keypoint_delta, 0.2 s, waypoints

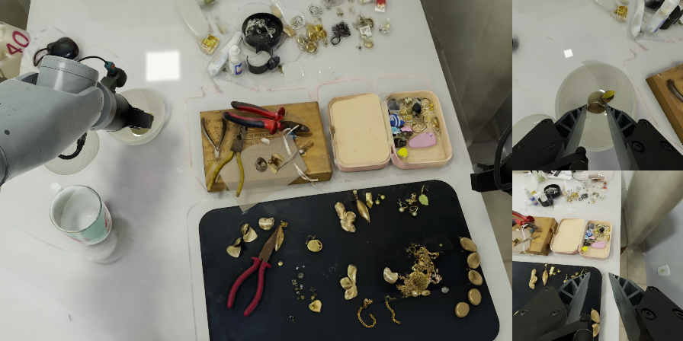R 361 696 338, -12 83 55, 98 1 20, 28. L -239 811 487, 12 91 39, 96 -1 -27, 28. Camera 830, 0 90 43, 100 0 0

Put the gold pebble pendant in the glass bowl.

R500500500504499500495499499 L501503499510500496490500503
